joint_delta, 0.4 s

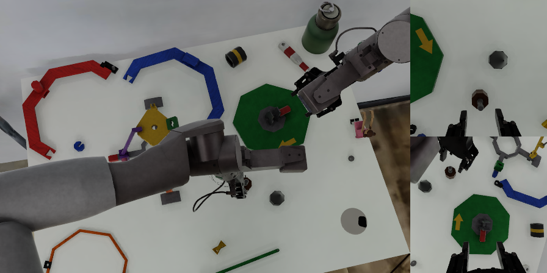R joints 116 58 -128 -89 34 -10 65, 440 -234 172, 2 42 -91, 91 38 20, 43. L joints -89 12 106 -95 -59 55 -27, 329 -84 60, -4 -25 -97, -99 15 0, 42. Camera 156 33 960, 31 -6 -95, -21 -98 0

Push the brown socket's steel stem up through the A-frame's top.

R500500500500500500500501 L522485511518506490516501
